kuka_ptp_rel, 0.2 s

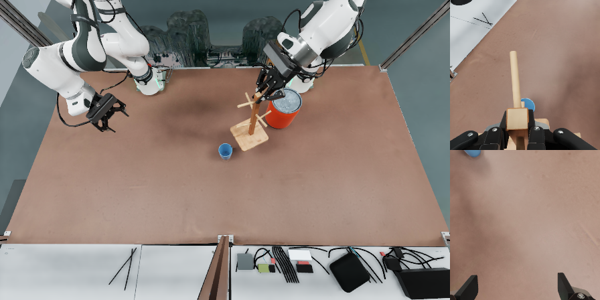R joints -3 -21 4 -136 18 121 -66, 466 -462 344, 13 23 -96, 86 -51 -1, 89. L joints -28 -22 -9 -128 -34 140 47, 442 141 492, 31 -61 -74, -89 -45 0, 23. Camera 854 33 1067, -34 -2 -94, 0 100 -2

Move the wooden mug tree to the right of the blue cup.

R: PTP_REL {A1 -1.76, A2 0.32, A3 -1.33, A4 1.80, A5 -1.70, A6 -2.16, A7 0.63}
L: PTP_REL {A1 -0.52, A2 1.69, A3 -2.51, A4 1.52, A5 1.39, A6 1.40, A7 -3.16}
L: GRIP(0.0)
